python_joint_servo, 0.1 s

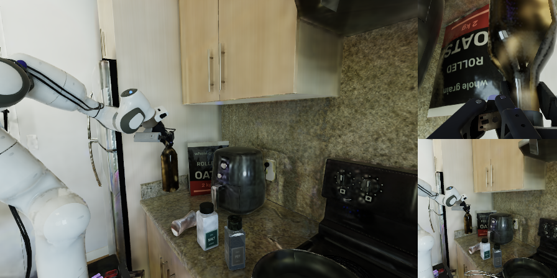R joints 12 -32 19 -146 20 160 -15, 472 274 373, 63 34 -70, -48 88 -1, 35. Camera 25 -647 530, 61 78 -14, 79 -62 -2
arm.servo_j([0.213, -0.560, 0.325, -2.542, 0.344, 2.790, -0.258])
arm.gripper.move(0.035)

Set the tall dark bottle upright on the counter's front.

arm.servo_j([0.270, -0.479, 0.339, -2.518, 0.368, 2.859, -0.291])
arm.gripper.move(0.000)
